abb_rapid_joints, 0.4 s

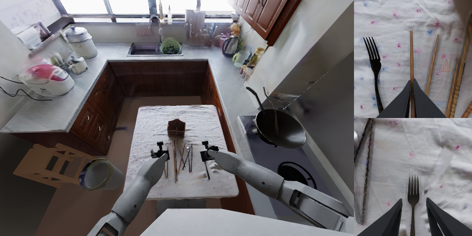R joints -18 -38 62 85 -87 -39 -44, 433 -164 49, 17 3 -98, 15 -99 0, 40. L joints -5 19 -28 -86 62 38 -48, 441 163 47, 32 7 -94, 20 -98 0, 5. Torso joints -40. Base. Head 0 55. Camera 161 58 963, 57 -1 -82, 0 -100 1
T_ROB_R: MoveAbsJ [-17.7,-38.2,62.1,85.3,-86.6,-39.3,-44.0], vmax, fine, tool0;
T_ROB_R: g_MoveTo 39.7;
T_ROB_L: MoveAbsJ [-4.6,18.9,-28.4,-85.8,62.1,38.1,-48.2], vmax, fine, tool0;
T_ROB_L: g_MoveTo 5.1;
Set_torso [-39.7];
Set_base [0.0,0.0,0.0];
Set_head [0.0,55.0];

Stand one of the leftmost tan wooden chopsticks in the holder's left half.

T_ROB_R: g_MoveTo 39.2;
T_ROB_L: MoveAbsJ [-6.7,21.7,-30.0,-93.3,50.6,31.0,-42.6], vmax, fine, tool0;
T_ROB_L: g_MoveTo 0.0;
